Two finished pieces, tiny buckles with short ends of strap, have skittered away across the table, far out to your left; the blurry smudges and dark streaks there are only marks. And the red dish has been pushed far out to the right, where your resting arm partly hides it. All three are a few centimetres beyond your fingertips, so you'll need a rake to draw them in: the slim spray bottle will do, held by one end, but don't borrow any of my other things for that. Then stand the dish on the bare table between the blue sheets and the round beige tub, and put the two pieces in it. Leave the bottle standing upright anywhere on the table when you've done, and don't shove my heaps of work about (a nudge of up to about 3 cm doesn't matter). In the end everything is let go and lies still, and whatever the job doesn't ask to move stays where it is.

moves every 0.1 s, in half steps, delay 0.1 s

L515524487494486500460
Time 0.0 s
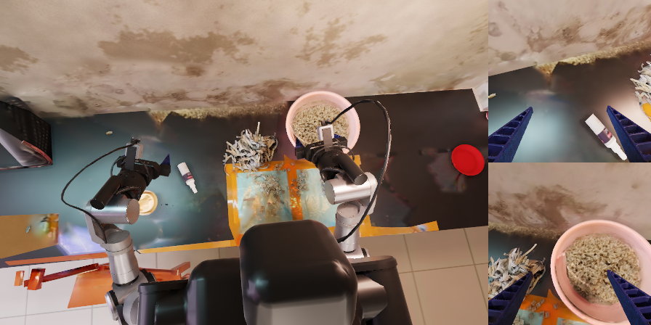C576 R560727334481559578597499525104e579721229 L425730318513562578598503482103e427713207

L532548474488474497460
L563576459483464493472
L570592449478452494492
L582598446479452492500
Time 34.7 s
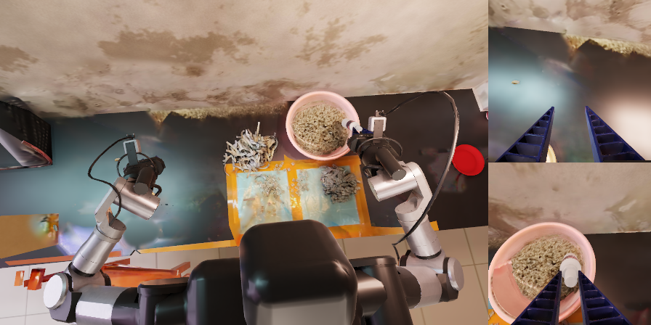C576 R606725339501559581600500499024e624696224 L419735315484577562597501524044e400686216

R630512474504540500490
R627514466502540500490
R624518455500538500490
R622522447500538498490
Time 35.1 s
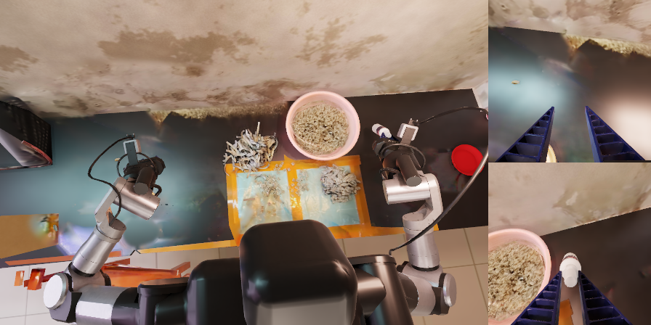C576 R632728332523557579596500472024e621699216 L419735315484577562597501524044e400686216

R621522443500538498490
R617524443502538500490
R619522443502538500490e475520482
R619524441500538500490e477520492
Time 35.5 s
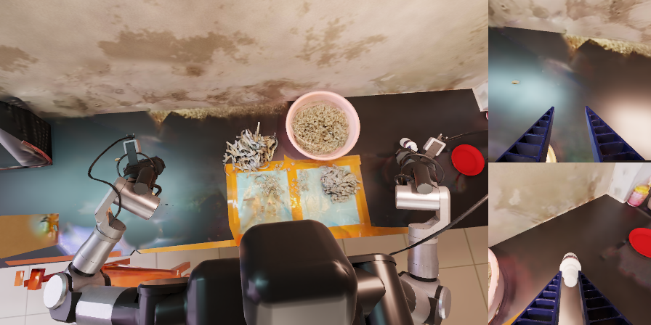C576 R656734321544557570585500447024e618701210 L419735315484577562597501524044e400686216

R619522441500538498490
R617520443502538498490
R612520446502538498490
R606518448502536500490
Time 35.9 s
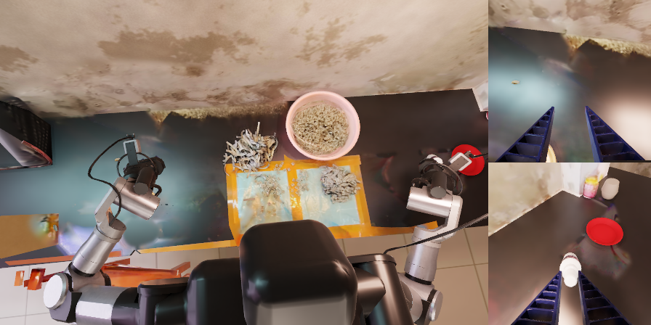C576 R681739308562557555567499426024e615704210 L419735315484577562597501524044e400686216

R583514460502526500490
R565510469502520498490
R543502483502514498490
R531500488500510498490
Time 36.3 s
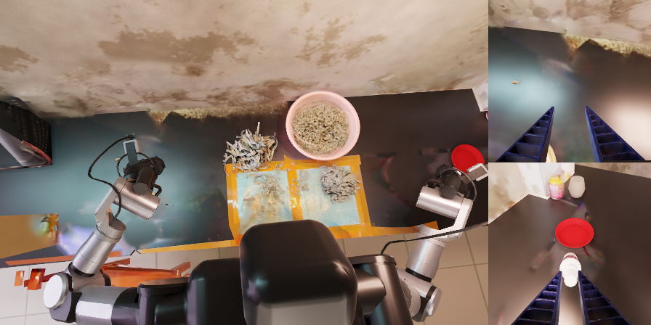C576 R694743301569557545554500416024e615704213 L419735315484577562597501524044e400686216

R516496497
R506494500
R504492502
R504494502
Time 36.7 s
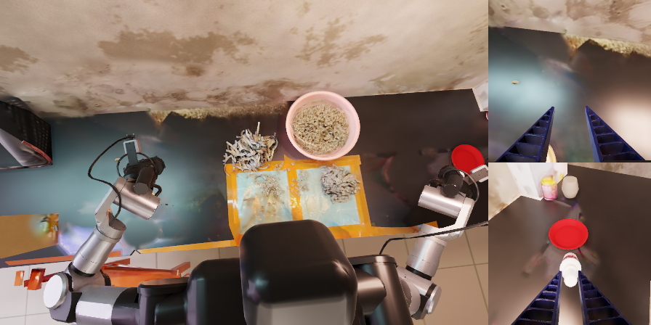C576 R696742301570556543553500415024e616704215 L419735315484577562597501524044e400686216

R504494502
R502494502
R502492502
R502492502
R502494502
R502494500
R502494500
R502494500
R504494500
R504494500
R502496500
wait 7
R525504516
R550510534
R570516551
R578524556500498500490
